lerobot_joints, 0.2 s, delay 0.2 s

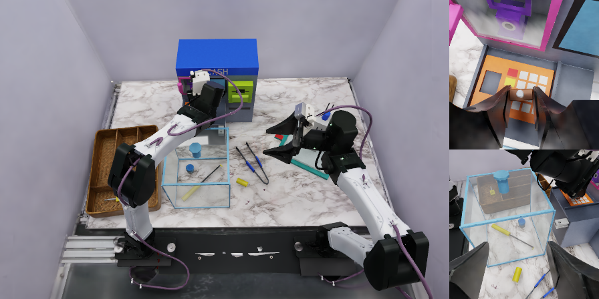R joints 10 61 46 12 -68 -3, 249 -100 308, 21 98 -2, 98 -21 0, 68. L joints -33 107 88 -18 -39 -27, 473 118 197, 85 21 -48, 23 -97 0, 24. Camera -160 21 979, 49 1 -87, 0 -100 -1
{"right_j1.pos": 10.1, "right_j2.pos": 61.0, "right_j3.pos": 45.7, "right_j4.pos": 12.2, "right_j5.pos": -67.8, "right_j6.pos": -3.3, "right_grip.pos": 83, "left_j1.pos": -32.7, "left_j2.pos": 107.1, "left_j3.pos": 87.8, "left_j4.pos": -18.3, "left_j5.pos": -39.0, "left_j6.pos": -26.6, "left_grip.pos": 29}

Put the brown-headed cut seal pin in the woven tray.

{"right_j1.pos": 10.1, "right_j2.pos": 61.0, "right_j3.pos": 45.7, "right_j4.pos": 12.2, "right_j5.pos": -67.8, "right_j6.pos": -3.3, "right_grip.pos": 81, "left_j1.pos": -32.8, "left_j2.pos": 106.3, "left_j3.pos": 90.9, "left_j4.pos": -22.1, "left_j5.pos": -39.2, "left_j6.pos": -26.7, "left_grip.pos": 21}
